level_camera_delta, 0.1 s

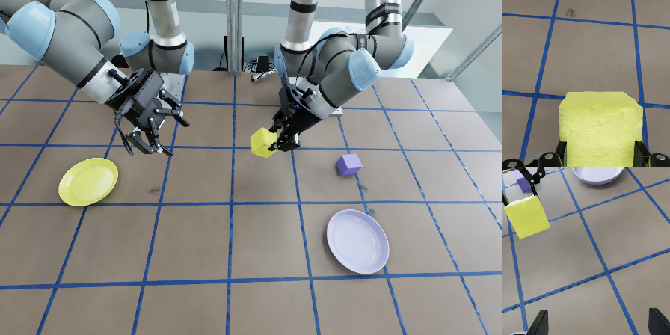R -153 438 330, 57 82 -10, -30 10 -95, 88. L 87 509 394, -57 82 -3, -9 -2 100, 51. Camera 708, 5 86 50, 100 -6 0

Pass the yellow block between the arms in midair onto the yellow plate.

R542509524488468484500 L420499472497507519459
